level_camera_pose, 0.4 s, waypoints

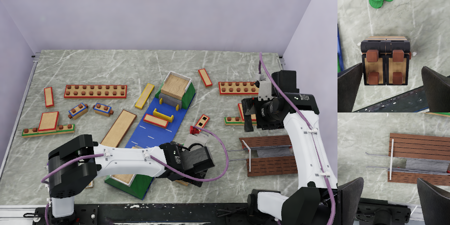R 313 789 438, -6 91 42, 99 1 14, 78. L 84 906 330, 25 84 47, 91 -4 -41, 86. Camera 974, 3 85 52, 100 -3 0
R578697359494591542599501514078 L521727332525584547591496459086

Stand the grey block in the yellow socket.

R578697359494591542599501514079 L520732334522586546591499458086
